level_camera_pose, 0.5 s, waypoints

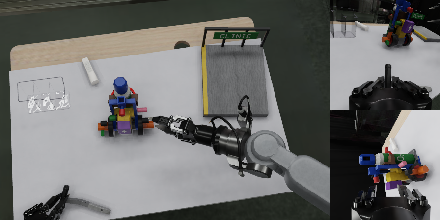R -23 1111 378, -87 35 34, 33 94 -10, 47. L -273 1229 209, 49 46 74, 87 -24 -42, 16. Camera 1270, 0 94 35, 100 0 0
R494778344413535534533594490047 L432807302549546574587476458016

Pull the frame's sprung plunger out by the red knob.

R483779347411509544508600497028 L439793315555541573581496442000
